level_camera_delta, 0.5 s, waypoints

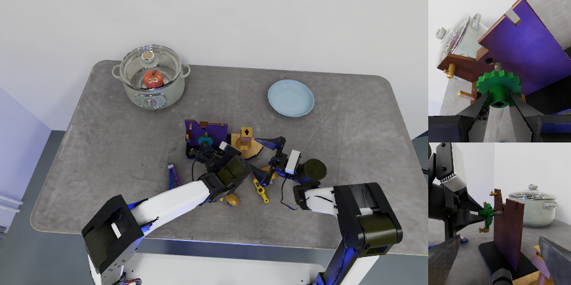R 131 673 312, -90 -6 44, 44 0 90, 88. L -19 685 338, -31 39 87, 70 71 -7, 20. Camera 820, 1 89 46, 100 -1 0

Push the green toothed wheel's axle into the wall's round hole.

R500501500499500500500 L495495501504496502480
